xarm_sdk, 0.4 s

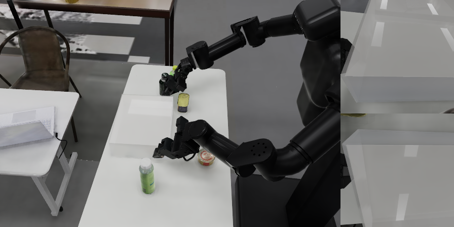R 608 -245 58, 51 25 -82, 85 1 53, 0. L 597 114 55, 64 -20 -74, -76 -4 -65, 0. Camera 461 865 1050, 7 -71 -70, -99 -10 0
right.set_servo_cartesian([607.9, -245.4, 57.6, 147.0, -12.0, 98.2])
right.set_gripper_position(0)
left.set_servo_cartesian([597.0, 114.1, 54.8, -138.8, -10.2, -96.1])
left.set_gripper_position(0)

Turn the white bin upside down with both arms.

right.set_servo_cartesian([605.5, -240.1, 43.9, 147.2, -11.5, 99.1])
left.set_servo_cartesian([594.8, 103.1, 44.1, -139.0, -10.7, -97.4])
